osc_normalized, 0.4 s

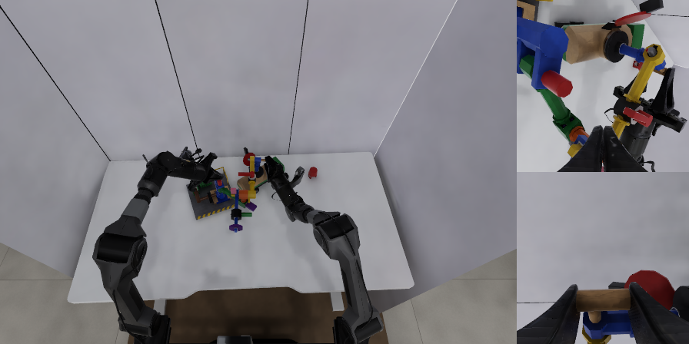R 541 -49 177, 89 45 6, 3 7 -100, 34. L 432 120 248, 30 -63 -72, 48 -55 69, 0. Camera -105 -28 1071, 56 1 -83, 2 -100 -1

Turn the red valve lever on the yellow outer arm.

[-0.003, -0.014, 0.152, -0.001, 0.003, 0.011, 0.37, 0.003, 0.004, -0.001, 0.007, 0.007, 0.015, 1.00]
